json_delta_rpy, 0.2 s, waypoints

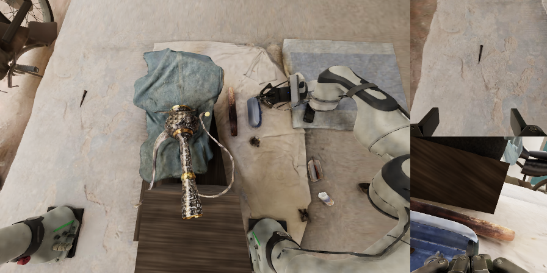R 642 -421 43, -9 98 -17, 95 13 28, 2. L 353 525 390, 47 0 -88, 1 -100 1, 88. Camera 298 -197 685, 20 3 -98, 5 -100 -2

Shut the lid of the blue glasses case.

{"right": {"position": {"x": -0.1, "y": 0.0, "z": 0.0}, "grip": 0.30}}
